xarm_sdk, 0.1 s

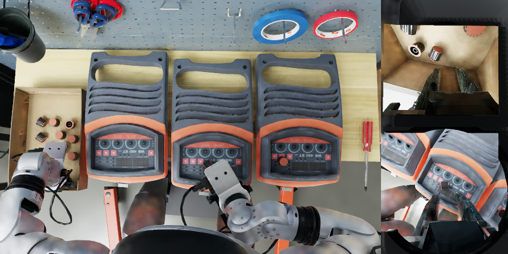R 119 -48 123, 48 30 -83, 53 -85 0, 31. L 80 349 27, -25 19 -95, 3 -98 -20, 32. Camera 153 0 855, 10 2 -99, 3 -100 -2
right.set_servo_cartesian([119.3, -47.8, 123.2, 180.0, -34.2, 32.2])
right.set_gripper_position(325)
left.set_servo_cartesian([79.6, 349.0, 26.7, -167.9, 13.7, 4.7])
left.set_gripper_position(328)

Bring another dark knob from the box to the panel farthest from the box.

right.set_servo_cartesian([119.2, -47.6, 123.2, 180.1, -34.2, 32.2])
right.set_gripper_position(329)
left.set_servo_cartesian([79.1, 350.7, 27.9, -168.1, 13.5, 5.2])
left.set_gripper_position(326)
